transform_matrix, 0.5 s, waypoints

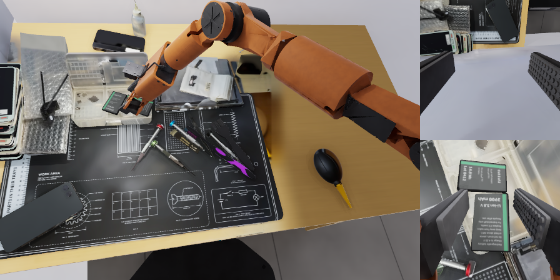R 559 155 51, 18 47 -86, 94 -35 0, 48. L 382 391 339, -3 -1 -100, -100 2 3, 73. Camera 200 88 608, 40 -17 -90, -13 -98 13
right matrix: 0.302 0.936 0.180 0.559 0.808 -0.352 0.473 0.155 0.506 0.003 -0.863 0.051; gripper: 0.048
left matrix: -0.021 -0.999 -0.031 0.382 -1.000 0.022 -0.012 0.391 0.013 0.030 -0.999 0.339; gripper: 0.073

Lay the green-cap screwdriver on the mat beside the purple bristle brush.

right matrix: 0.385 0.906 0.176 0.534 0.808 -0.423 0.409 0.135 0.445 -0.015 -0.896 0.084; gripper: 0.044
left matrix: -0.021 -0.999 -0.030 0.382 -1.000 0.022 -0.013 0.391 0.013 0.029 -0.999 0.340
